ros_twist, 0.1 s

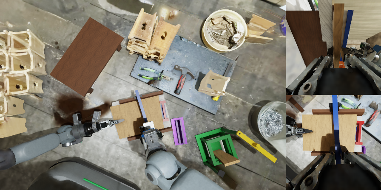R 361 -93 182, 25 22 -94, 66 -75 0, 14. L 337 36 128, 62 -79 3, -1 2 100, 21. Camera 423 -39 1003, 8 4 -100, 41 -91 0

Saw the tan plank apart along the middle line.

right_twist: {linear: {x: -0.011, y: -0.007, z: -0.005}, angular: {x: -0.01, y: 0.02, z: -0.01}}
right_gripper: {position: 0.000}
left_twist: {linear: {x: 0.000, y: 0.000, z: 0.000}, angular: {x: 0.00, y: 0.00, z: 0.00}}
left_gripper: {position: 0.023}
